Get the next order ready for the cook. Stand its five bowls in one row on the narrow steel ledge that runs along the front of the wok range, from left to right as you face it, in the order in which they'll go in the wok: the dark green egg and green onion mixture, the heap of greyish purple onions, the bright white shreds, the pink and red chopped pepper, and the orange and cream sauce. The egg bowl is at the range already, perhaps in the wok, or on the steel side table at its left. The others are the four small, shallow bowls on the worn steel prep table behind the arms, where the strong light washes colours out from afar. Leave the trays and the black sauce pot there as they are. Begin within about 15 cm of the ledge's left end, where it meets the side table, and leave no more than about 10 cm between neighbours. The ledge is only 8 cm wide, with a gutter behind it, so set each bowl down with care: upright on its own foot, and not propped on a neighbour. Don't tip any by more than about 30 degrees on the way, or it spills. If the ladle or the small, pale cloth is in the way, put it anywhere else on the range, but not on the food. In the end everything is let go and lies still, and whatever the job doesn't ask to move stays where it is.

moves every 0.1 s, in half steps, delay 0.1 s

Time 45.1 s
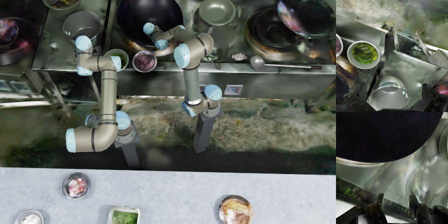C562 R509941626549582530574443536045 L377869543483587547406499467087

R775482538498548502500
R777482510498548502500
R771486482498550502500
R763486457498548502500
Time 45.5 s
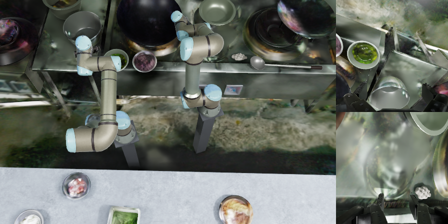C562 R559938632554583513582444513045 L377869543483587547406499467087

R748488435500548502500
R731488414500546502500
R711490399500544502500
R690492390500542502500
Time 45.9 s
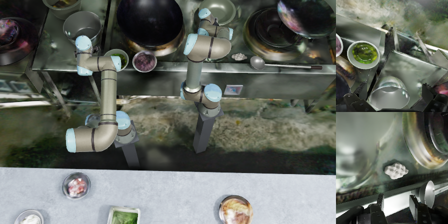C562 R603936620555584496583445488045 L377869543483587547406499467087

R666494384500540500500
R642494383500536500500
R619496386500532500500
R598496395500528500500
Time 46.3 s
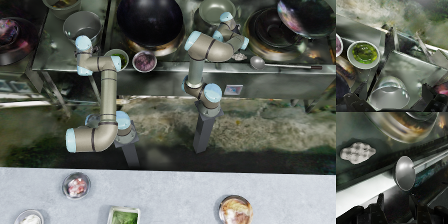C562 R633934600552584483578446468045 L377869543483587547406499467087

R578498408500524500500
R557498423500520500500
R540498443500514502500
R523500465500510502500
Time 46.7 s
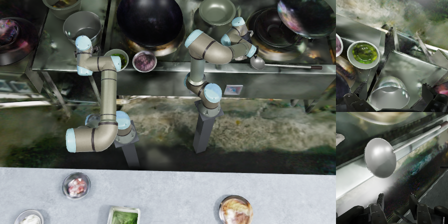C562 R646934584548584475572446457045 L377869543483587547406499467087

R510500485
R503500496
hold
hold
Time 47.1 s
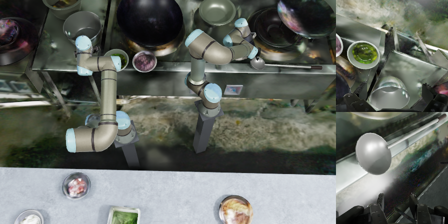C562 R648934581547584474571446455045 L377869543483587547406499467087

hold
L500500500500500500460
L500500500500500500460
L500500500500500500460
L500500500500500500474
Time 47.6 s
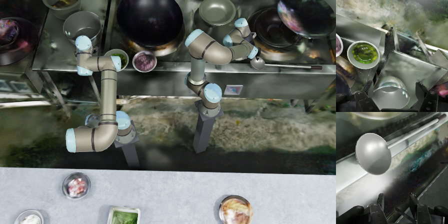C562 R648934581547584474571446455045 L377869543483587547406499467062

L500500500500500500491
hold
hold
hold
